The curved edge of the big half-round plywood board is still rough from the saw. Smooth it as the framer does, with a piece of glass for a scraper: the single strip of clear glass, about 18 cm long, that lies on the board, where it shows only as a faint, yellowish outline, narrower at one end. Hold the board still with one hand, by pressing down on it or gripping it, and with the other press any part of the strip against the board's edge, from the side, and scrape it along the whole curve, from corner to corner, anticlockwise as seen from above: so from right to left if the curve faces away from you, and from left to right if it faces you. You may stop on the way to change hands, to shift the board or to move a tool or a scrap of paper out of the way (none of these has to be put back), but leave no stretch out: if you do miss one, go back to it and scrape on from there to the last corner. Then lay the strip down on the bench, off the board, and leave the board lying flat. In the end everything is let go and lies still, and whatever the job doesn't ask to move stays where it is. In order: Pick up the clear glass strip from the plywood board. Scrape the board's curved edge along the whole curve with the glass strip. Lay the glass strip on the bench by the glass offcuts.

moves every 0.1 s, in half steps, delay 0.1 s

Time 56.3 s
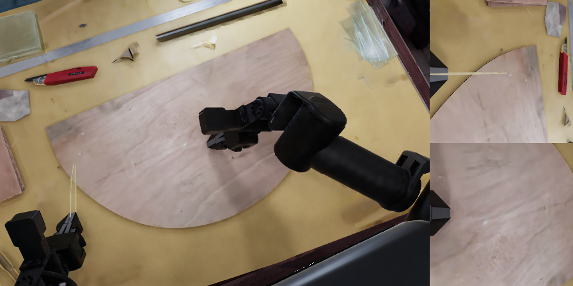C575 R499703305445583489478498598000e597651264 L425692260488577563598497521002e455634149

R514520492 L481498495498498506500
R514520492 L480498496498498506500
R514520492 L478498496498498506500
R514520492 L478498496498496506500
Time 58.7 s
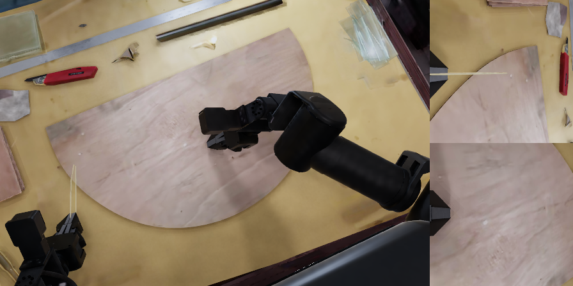C575 R499703305445583489478498598000e597651264 L425692260489577563598497521002e455634149

R514520492 L478498496500496506500
R514520492 L478498496500498506500
R514520492 L481500493497498507500
R514520492 L480500492497496507500
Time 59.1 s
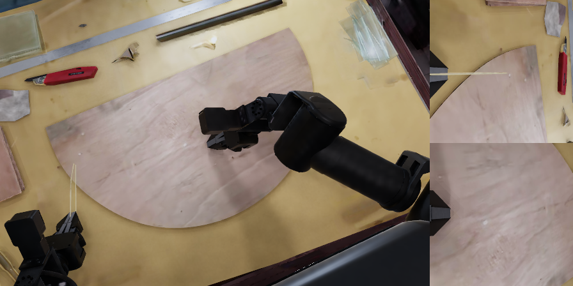C575 R499703305445583489478498598000e597651264 L425692260489577563598497521002e455634149

R514520492 L466498506496498505490
R514520492 L450496517494500504499
R514520492 L415488546493506508499
R514520492 L390484569491508507499
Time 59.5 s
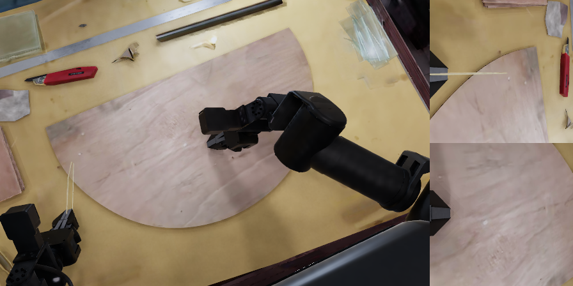C575 R499703305445583489478498598000e597651264 L421692263491579561598496519002e450635154

R514520492 L376478581491508507499
R514520492 L376476582491508507499
R514520492 L401480560493506506499
R514520492 L427484538495502507499
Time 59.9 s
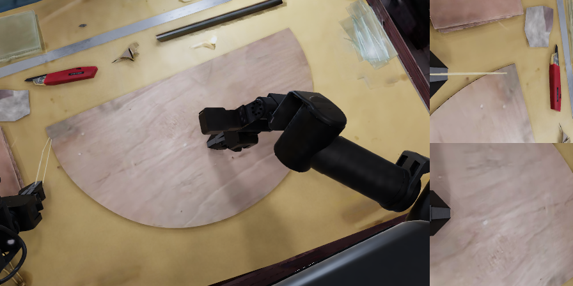C575 R499703305445583489478498598000e597651264 L402690278496582557599497511002e431633171

R514520492 L457492516497500507499
R514520492 L469492503499498508499
R514520492 L477496498498496506499
R514520492 L476496495498496506499e503504503
